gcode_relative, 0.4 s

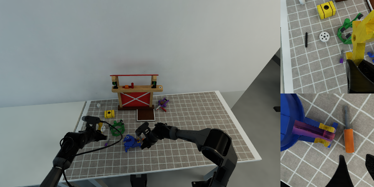R 252 -23 50, 20 15 -97, 61 -79 0, 31. L 268 250 166, 51 -14 -85, -25 -97 1, 12. Camera -101 43 889, 67 -4 -75, -6 -100 0

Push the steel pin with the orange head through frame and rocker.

T1 G91 G1 X3.2 Y2.3 Z-15.6 A-0.1 B-0.1 C0.7 S31.3
T2 G91 G1 X0.0 Y0.0 Z0.0 A0.0 B0.0 C0.0 S0.0
